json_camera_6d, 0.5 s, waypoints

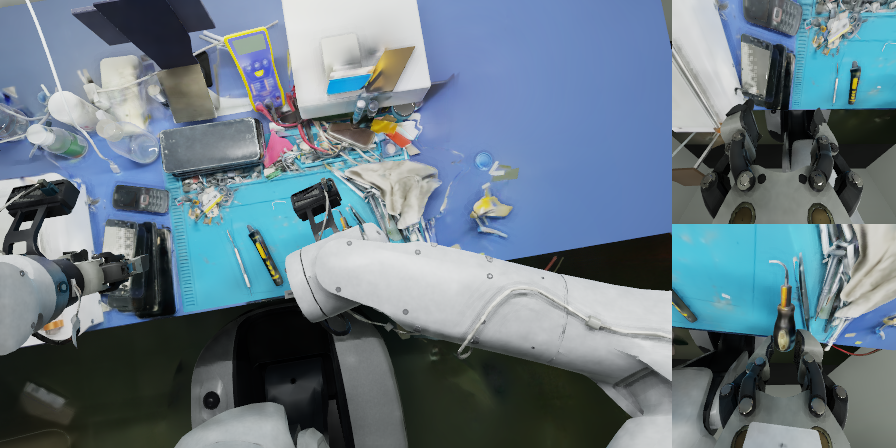R 35 51 642, 10 1 99, 91 -41 -9, 29. L -314 61 555, -1 -6 100, 98 -18 0, 71. Camera 711, 0 -4 -100
{"right": {"position": [0.035, 0.051, 0.642], "rotation": [-0.411, -0.910, 0.048, 0.906, -0.414, -0.092], "gripper": 0.029}, "left": {"position": [-0.314, 0.061, 0.555], "rotation": [-0.178, -0.982, -0.058, 0.984, -0.178, 0.002], "gripper": 0.071}}

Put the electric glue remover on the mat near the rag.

{"right": {"position": [-0.022, 0.054, 0.657], "rotation": [-0.444, -0.895, 0.042, 0.891, -0.446, -0.083], "gripper": 0.000}, "left": {"position": [-0.314, 0.061, 0.555], "rotation": [-0.178, -0.982, -0.057, 0.984, -0.178, 0.003], "gripper": 0.073}}
